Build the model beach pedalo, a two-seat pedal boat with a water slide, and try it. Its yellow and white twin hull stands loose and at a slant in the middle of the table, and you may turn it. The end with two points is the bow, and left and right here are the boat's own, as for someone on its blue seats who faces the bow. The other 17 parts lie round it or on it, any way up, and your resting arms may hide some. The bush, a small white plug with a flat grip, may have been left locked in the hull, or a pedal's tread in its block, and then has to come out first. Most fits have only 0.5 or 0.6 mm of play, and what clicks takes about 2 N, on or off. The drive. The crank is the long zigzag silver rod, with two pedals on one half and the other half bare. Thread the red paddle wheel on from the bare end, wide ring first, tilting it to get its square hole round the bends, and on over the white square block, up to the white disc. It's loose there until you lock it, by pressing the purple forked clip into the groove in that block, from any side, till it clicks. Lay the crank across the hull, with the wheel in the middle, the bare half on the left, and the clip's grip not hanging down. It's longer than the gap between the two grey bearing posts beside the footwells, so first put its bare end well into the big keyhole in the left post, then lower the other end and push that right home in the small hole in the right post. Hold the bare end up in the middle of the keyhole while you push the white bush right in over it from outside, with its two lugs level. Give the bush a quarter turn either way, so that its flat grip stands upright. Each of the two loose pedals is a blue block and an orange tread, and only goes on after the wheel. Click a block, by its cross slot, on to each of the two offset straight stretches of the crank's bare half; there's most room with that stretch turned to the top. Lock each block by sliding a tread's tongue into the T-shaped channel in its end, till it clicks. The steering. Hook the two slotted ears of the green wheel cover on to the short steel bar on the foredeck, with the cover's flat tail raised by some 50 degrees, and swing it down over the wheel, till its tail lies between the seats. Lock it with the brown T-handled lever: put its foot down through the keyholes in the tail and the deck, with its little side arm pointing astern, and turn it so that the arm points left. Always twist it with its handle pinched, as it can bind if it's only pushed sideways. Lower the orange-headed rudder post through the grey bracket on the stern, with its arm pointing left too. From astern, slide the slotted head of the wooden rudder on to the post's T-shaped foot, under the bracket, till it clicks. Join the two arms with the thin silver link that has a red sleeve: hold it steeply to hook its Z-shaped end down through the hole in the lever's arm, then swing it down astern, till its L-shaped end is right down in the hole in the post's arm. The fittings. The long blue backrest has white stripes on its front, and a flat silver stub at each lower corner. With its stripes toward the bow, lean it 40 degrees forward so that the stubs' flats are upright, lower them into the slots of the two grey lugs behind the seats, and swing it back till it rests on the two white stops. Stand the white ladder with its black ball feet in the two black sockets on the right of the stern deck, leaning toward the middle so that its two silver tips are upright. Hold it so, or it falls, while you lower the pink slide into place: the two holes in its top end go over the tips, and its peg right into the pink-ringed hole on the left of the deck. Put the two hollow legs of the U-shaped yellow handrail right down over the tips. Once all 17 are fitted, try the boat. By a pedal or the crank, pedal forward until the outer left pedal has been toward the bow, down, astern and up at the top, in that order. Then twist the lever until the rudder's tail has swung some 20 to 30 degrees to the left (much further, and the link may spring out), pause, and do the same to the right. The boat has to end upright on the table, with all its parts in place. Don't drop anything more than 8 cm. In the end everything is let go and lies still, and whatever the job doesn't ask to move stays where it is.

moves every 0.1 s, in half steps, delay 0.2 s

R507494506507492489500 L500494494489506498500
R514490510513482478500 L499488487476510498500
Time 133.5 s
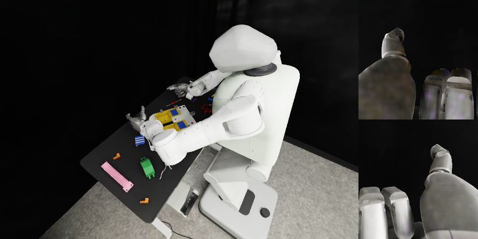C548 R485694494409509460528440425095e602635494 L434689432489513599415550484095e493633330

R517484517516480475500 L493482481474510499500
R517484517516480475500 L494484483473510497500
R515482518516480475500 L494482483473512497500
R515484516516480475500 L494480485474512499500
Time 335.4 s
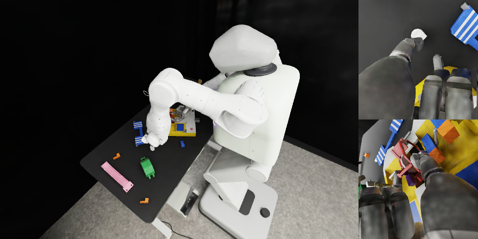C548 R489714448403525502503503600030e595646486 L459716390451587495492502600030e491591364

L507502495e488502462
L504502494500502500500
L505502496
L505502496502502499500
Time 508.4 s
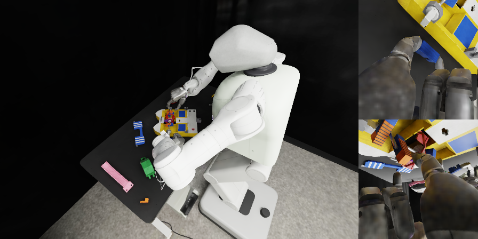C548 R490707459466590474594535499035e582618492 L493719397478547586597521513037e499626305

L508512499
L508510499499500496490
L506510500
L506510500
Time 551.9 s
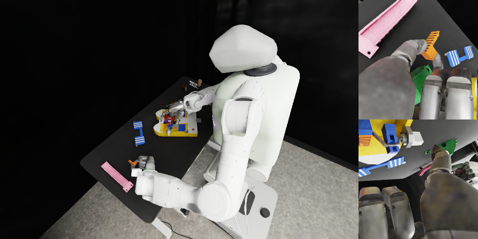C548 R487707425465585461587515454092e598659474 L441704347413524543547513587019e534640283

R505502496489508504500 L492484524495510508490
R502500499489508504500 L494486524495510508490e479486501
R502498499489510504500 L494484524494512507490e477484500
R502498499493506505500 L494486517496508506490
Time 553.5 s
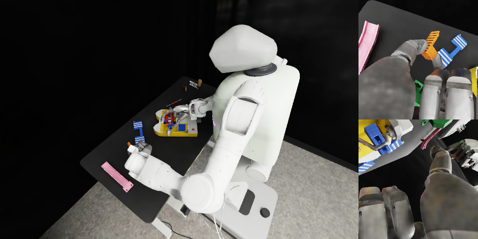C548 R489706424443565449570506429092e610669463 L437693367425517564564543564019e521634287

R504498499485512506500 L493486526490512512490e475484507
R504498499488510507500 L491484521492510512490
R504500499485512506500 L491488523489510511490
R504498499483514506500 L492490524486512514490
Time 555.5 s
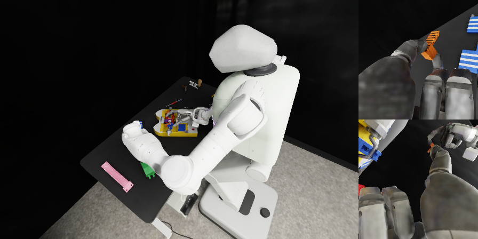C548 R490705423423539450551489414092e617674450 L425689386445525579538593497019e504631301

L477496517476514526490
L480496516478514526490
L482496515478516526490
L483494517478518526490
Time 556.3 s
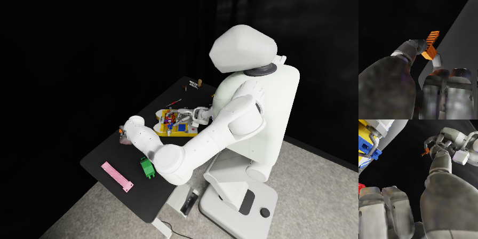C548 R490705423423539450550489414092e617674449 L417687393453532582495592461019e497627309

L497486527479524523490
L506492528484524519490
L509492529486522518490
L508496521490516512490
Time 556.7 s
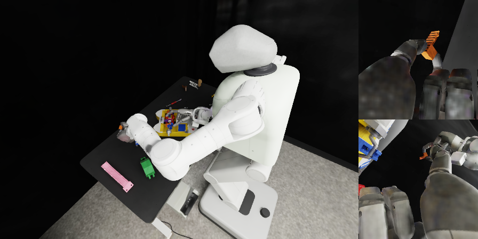C548 R490705423423539450550489414092e617674449 L417686397460537584475584451019e495625311

L512498519490514508490
L515500522488518509490
L516498526489520511490
L510498515494512507490
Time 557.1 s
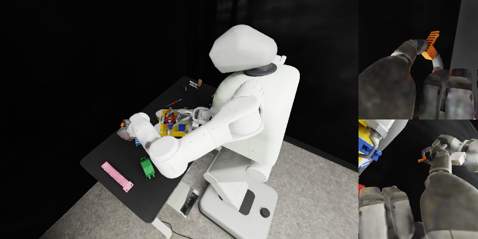C548 R490705423423539450550489414092e617674448 L419685402469542585460575448019e494623313

L512500515493510505490e492484507
L518502519490514508490e491482510
L519496523492516507490
L518500519491514505490
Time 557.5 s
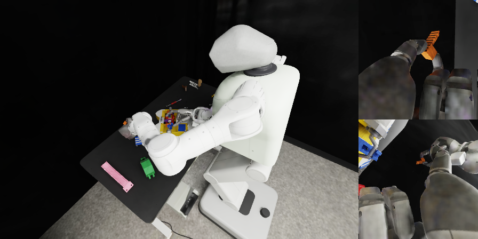C548 R490705423423539450550489414092e617674448 L422686405474546585452570447019e492621315

L519502516491514505490
L522502519493516505490
Re505502490 L524504519493516505490
Re504502488 L523504517491514505490
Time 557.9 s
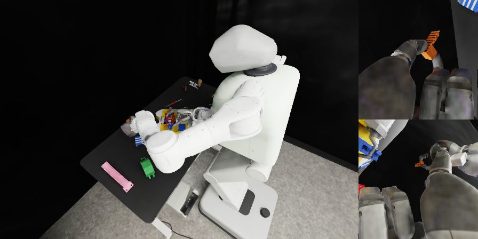C548 R490705423423539450550489414092e617674448 L426686409482550585442564450019e491619316

L518504513493510503490
L518504514494510502490
L523504515494512502490e493482511
L525504514494514502490e492478512
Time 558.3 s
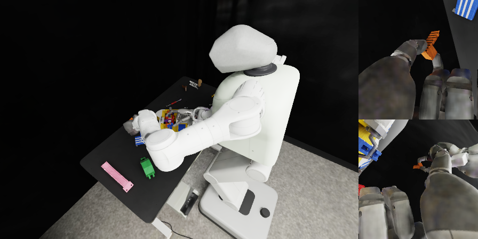C548 R490705423423539450551489414092e618675447 L430687412488554583436559451019e491617317

L523500517493514505490
L525504516493514503490
L514504510496508501490
L516504509496508501490
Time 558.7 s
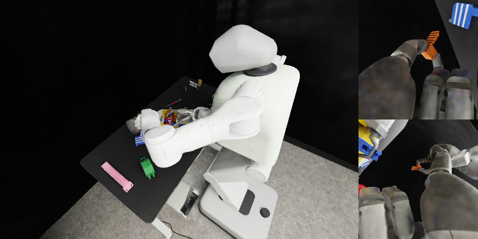C548 R490705423423539450550489414092e618675447 L435688415494558581430556455019e490615319

L523506510494510502490
L526506512494512502490
L526508512494512500490e494482513
L526508512494512500490e493480515
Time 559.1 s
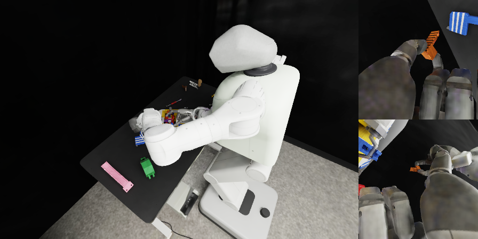C548 R490705423423539450550489414092e618675447 L439689417499561579426553458019e489614321

L522502513494510502490
L523504510494510502490
L525506510494510502490
L527508509494512500490
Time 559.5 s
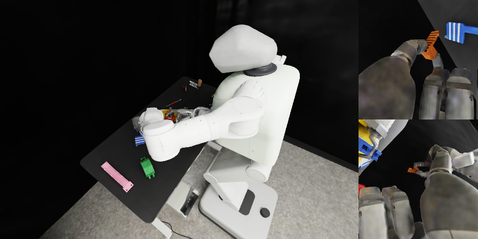C548 R490705423423539450550489414092e618675447 L444691419505565576422550462019e488611323

L527508509494512500490
L527508509494510502490e494480517
L527508509494510502490e494478519
L516500509496508501490
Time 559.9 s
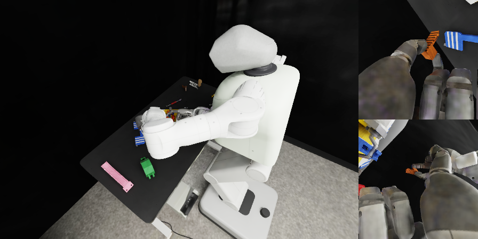C548 R490705423423539450550489414092e618675447 L449692420510568573420548465019e488610324

L519504504496508500490
L525508503496510500490
Re503502490 L528508506496510500490
Re505502490 L528508506494510500490e496484519
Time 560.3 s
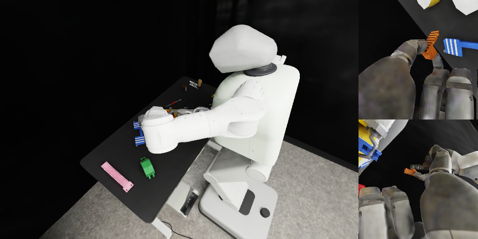C548 R490705423423539450550489414092e618675447 L454694422514571569417546469019e487607327

L528508506494510500490e495480521
L526506507496510501490
L524506506496510501490
L523508504496510500490
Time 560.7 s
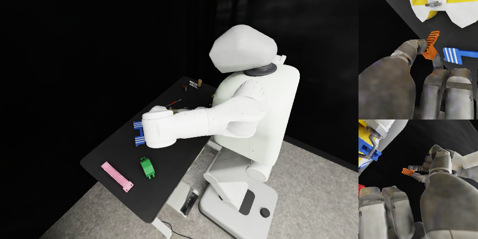C548 R490705423423539450551489414092e618675446 L459695423518573565415545473019e486605330

L527508503496508500490
L529510502494508500490e498482522
L527510505494510500490e497480527
L526506507496510500490
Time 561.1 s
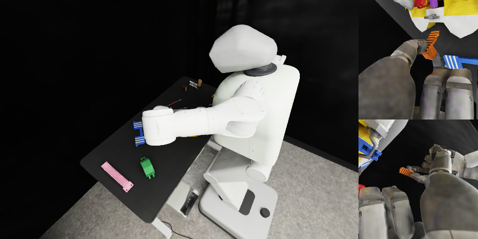C548 R490705423423539450550489414092e618675446 L465698423523576561413544477019e486604332

L527508505496510500490
L527508503496510500490
L522506502496506500490
L518510502497504499490e499488520
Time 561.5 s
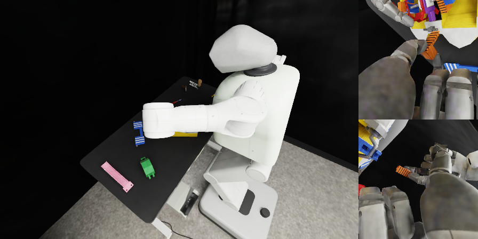C548 R490705423423539450550489414092e618675445 L471699424527578556412543482019e486601336

L515512501498504501490e500490522
L513510501498504501490
L513510501497504499490
L513510501
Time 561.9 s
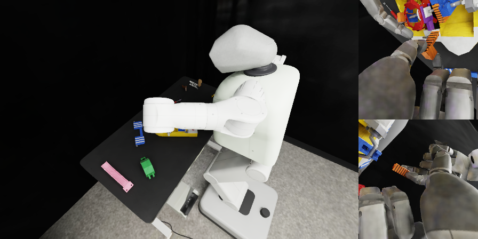C548 R490705423423539450550489414092e618675445 L474701424529579554411543484019e486600339

L511508500498504501490
L511508500
L509508501
L509506501499502498490e501494515
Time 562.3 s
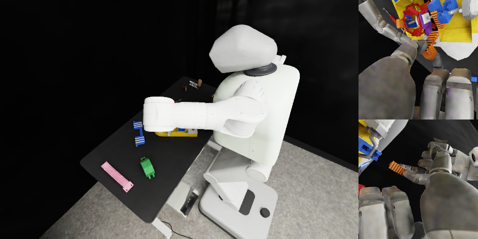C548 R490705423423539450550489414092e618675445 L476703424530580553411543485019e486601340

L509506501e502492516
L507504502498502501490
L506504500
L505504502500502500490
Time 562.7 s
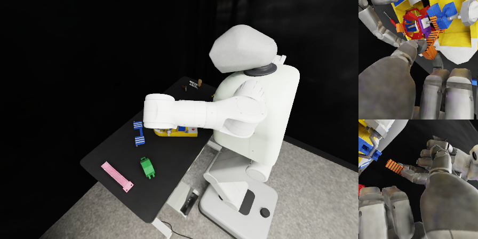C548 R490705423423539450550489414092e618675445 L478704424531580552411543486019e486600342

L506504500
L506504500
L506504500498502501490
L507506502
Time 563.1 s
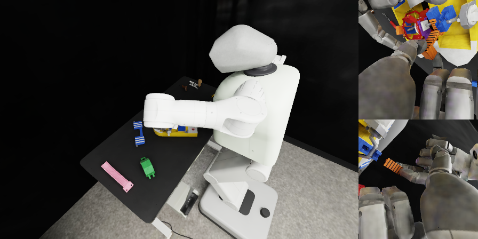C548 R490705423423539450550489414092e618675445 L478705425531580551411543486019e486600343

L507504502
L506504500499502498490
L504504500
L504506500
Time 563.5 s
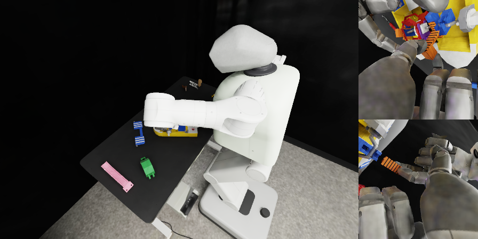C548 R490705423423539450550489414092e618675445 L480706425532581550411543487019e486601344

L504504500
Le501494508
Le501494508
hold
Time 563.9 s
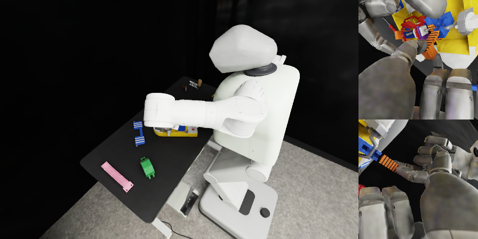C548 R490705423423539450550489414092e618675445 L480707425532581550411544487019e486601344

hold
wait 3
R501500513510494498500
R500500523521486499500
R500502523518486497500
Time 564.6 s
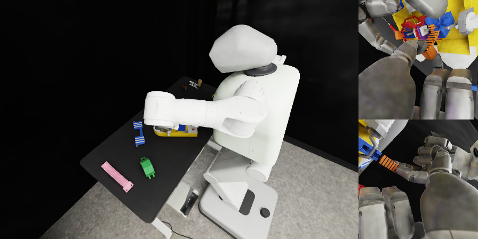C548 R490705423424540449551490415092e618675446 L480707425532581550411543488019e486600345

R500500523516486498460
R502500527521484499460
R500500523517486500470
R500500523516486498490
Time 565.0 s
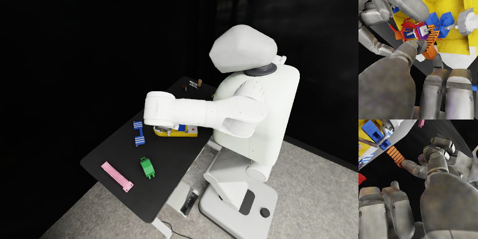C548 R491705428430548448560501420061e618673453 L480707425532581550411543487019e486600345

R502500527520484497495
R500500523519486499500
R500500523519486499500
R500500528521484499500e488478543
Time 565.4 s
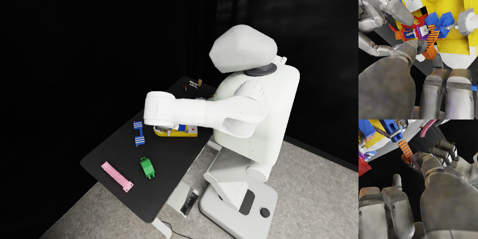C548 R491705434437557447570512429040e616669461 L480707425532581550411543488019e486600345

R498500524516486498500e489480538
R499500526516486498500
R501500525521484499500
R500500523519488499500
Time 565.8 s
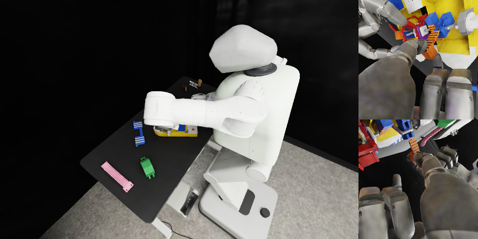C548 R491705438444565449577519440040e614666468 L480707425532581550411543488019e486600345

R500500523516486498500
R500500528520482497500
R499498526519488499500
R500500523517488500500
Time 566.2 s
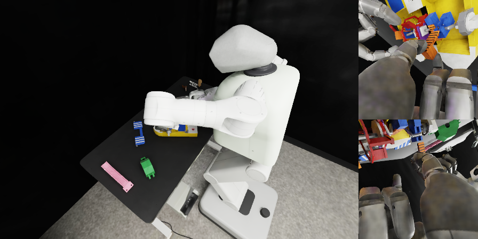C548 R491705443450572452583525451040e613663472 L480707425532581550411543488018e486600345

R500502523518484497500
R498500524518486497500
R500498522517488500500
R501500521515488499500
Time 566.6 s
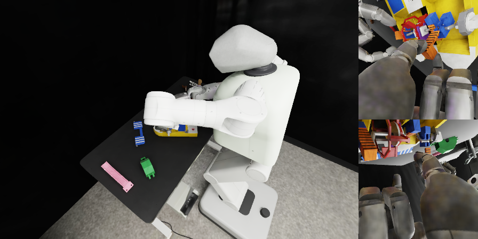C548 R491705448455578457588530463040e611660477 L480707425532581550411543488018e486600345

R501500519515488499500e487478522
R500500517513490499500e489478521
R498498518511492500500
R499498515510492498500
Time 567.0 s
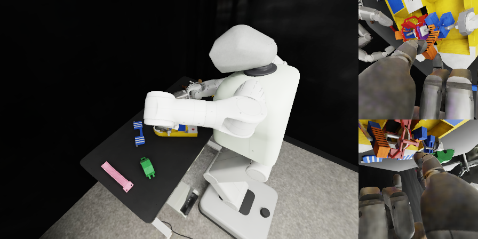C548 R491705452460584463591533476040e609656481 L480707425532581550411543488018e486600345

R499498513510492498500
R500500511508494499500
R500500511508494499500
R500500511508494499500
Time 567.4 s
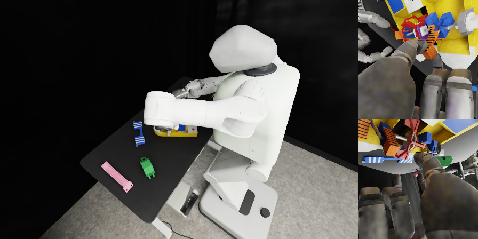C548 R491704454462586466592534483040e607653483 L480707425532581550411543488018e486600345

R501500508506496500500e492484514
R500500506504496500500e492482514
R497498510504496500500
R498500507504496500500
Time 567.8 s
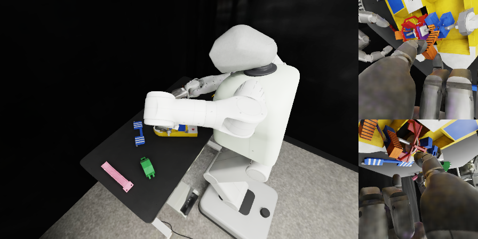C548 R491705456464588469593534489040e606651485 L480707425532581550411543488018e486600345

R501500508506496500500
R501500508506496500500
R501500508504496500500
R500500506504496499500e492484512
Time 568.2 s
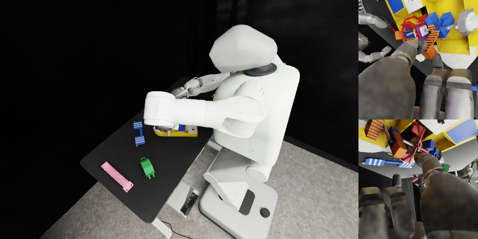C548 R491705458465589472594535493040e605649486 L480707425532581550411543488018e486600345

R500500506506496498500e490480512
R497496510506496500500
R499498509504496500500
R500500506
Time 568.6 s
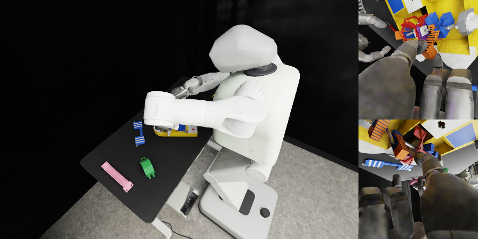C548 R491705459467591474594534497040e604647487 L480707425532581550411543488018e486600345

hold
hold
hold
hold
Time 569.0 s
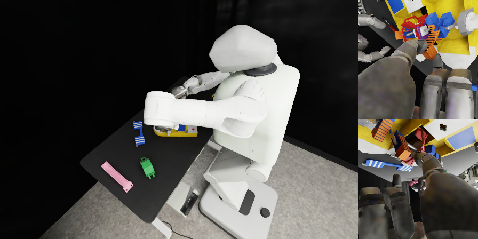C548 R491705460467591474594534499040e603647488 L480707425532581550411543488018e486600345

R497508499503500501489
R495514498503500501489
R493514494
R494514496
R494514496e485494501
R496512495e486490503
